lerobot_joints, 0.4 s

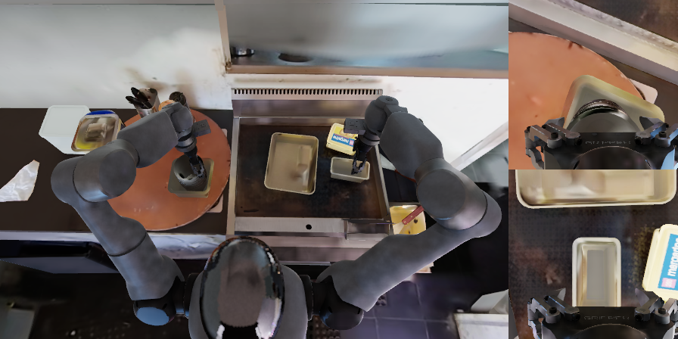R joints -98 -59 40 89 61 -15 -64, 470 -364 201, 0 1 -100, 98 -17 0, 94. L joints 100 76 -38 -96 -95 28 50, 458 209 174, -1 -6 -100, -92 -38 3, 102. Camera -24 -28 1182, 43 3 -90, 2 -100 -2
{"right_j1.pos": -98.2, "right_j2.pos": -58.8, "right_j3.pos": 39.6, "right_j4.pos": 88.7, "right_j5.pos": 61.2, "right_j6.pos": -14.9, "right_j7.pos": -64.0, "right_grip.pos": 92, "left_j1.pos": 100.2, "left_j2.pos": 76.3, "left_j3.pos": -38.2, "left_j4.pos": -96.3, "left_j5.pos": -95.0, "left_j6.pos": 28.0, "left_j7.pos": 49.6, "left_grip.pos": 100}

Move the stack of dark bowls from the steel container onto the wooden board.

{"right_j1.pos": -98.2, "right_j2.pos": -58.8, "right_j3.pos": 39.6, "right_j4.pos": 88.7, "right_j5.pos": 61.2, "right_j6.pos": -14.9, "right_j7.pos": -64.0, "right_grip.pos": 92, "left_j1.pos": 100.6, "left_j2.pos": 76.0, "left_j3.pos": -38.2, "left_j4.pos": -96.4, "left_j5.pos": -95.1, "left_j6.pos": 27.7, "left_j7.pos": 49.3, "left_grip.pos": 100}
